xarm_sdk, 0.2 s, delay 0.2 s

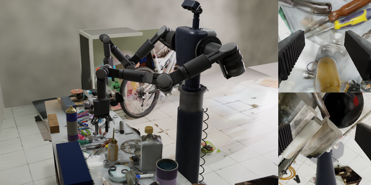R 447 -429 188, -7 1 -100, -72 -70 5, 75. L 670 200 125, 3 -2 -100, -97 -22 -3, 52. Camera 994 1675 901, -32 -88 -34, -94 35 0
right.set_servo_cartesian([447.3, -429.1, 188.3, 177.4, 3.0, -45.9])
right.set_gripper_position(847)
left.set_servo_cartesian([670.0, 199.8, 124.8, -178.5, -1.4, -77.2])
left.set_gripper_position(595)

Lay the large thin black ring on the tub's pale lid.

right.set_servo_cartesian([447.3, -429.2, 188.4, 177.4, 3.0, -45.9])
left.set_servo_cartesian([603.4, 86.6, 37.8, -179.0, 0.6, -90.7])
left.set_gripper_position(613)
